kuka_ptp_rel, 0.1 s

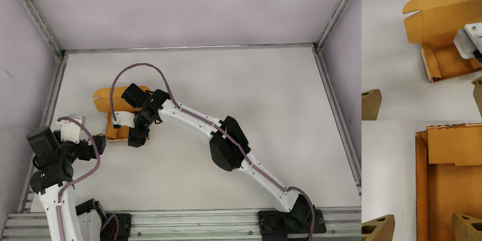R joints 54 153 144 -57 -21 -33, 299 215 48, -9 51 -85, 100 4 -8, 54. L joints 26 39 34 -36 28 22, 242 333 173, 79 -13 -59, -17 -99 0, 88. Camera -141 21 943, 49 2 -87, -1 -100 -3

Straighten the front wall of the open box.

R: PTP_REL {A1 -0.04, A2 -0.06, A3 -0.12, A4 0.04, A5 -0.03, A6 -0.03}
R: GRIP(54.2)
L: GRIP(89.2)
